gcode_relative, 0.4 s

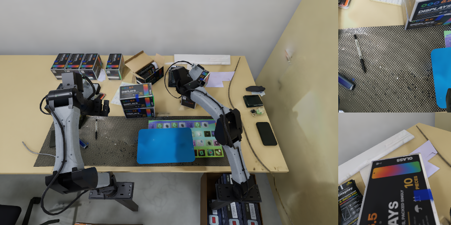R 559 -108 237, 82 -46 -34, -54 -81 -21, 97. L 270 352 305, 47 0 -88, -2 -100 -1, 98. Camera -169 30 925, 57 1 -82, 2 -100 0

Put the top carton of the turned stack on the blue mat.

T1 G91 G1 X4.7 Y-1.8 Z-25.2 A-1.3 B2.5 C-1.4 S98.2
T2 G91 G1 X19.9 Y-12.9 Z-5.9 A0.9 B-1.0 C-4.5 S98.2
